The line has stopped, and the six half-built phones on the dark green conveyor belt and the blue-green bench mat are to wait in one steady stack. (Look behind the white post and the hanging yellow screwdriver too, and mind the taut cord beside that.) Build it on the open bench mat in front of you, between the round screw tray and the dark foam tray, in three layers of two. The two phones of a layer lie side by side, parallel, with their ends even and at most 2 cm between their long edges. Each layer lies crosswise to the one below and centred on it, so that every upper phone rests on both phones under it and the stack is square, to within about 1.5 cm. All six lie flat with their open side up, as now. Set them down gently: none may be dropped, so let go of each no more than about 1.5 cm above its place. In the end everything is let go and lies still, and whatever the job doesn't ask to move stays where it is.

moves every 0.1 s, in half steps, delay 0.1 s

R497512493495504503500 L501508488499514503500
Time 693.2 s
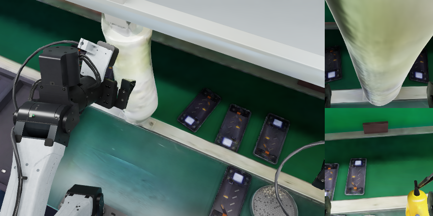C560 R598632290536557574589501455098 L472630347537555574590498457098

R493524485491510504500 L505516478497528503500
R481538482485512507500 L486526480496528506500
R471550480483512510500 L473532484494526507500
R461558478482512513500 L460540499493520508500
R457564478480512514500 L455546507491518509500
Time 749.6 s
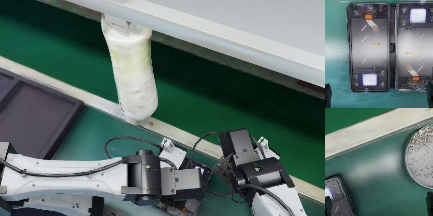C560 R553676295523594523573499432096 L501675294513595530591501459098

done
